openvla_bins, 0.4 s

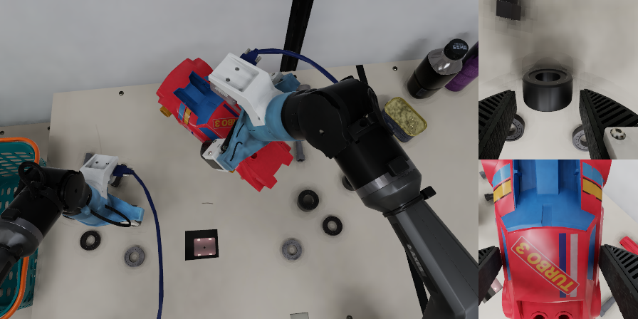R -15 -60 547, -47 -5 88, 59 -76 28, 95. L -258 123 693, 1 34 94, 99 12 -5, 59. Camera 723, -1 -33 -94

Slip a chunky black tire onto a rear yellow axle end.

128 128 128 128 128 128 143 127 130 126 209 138 124 159
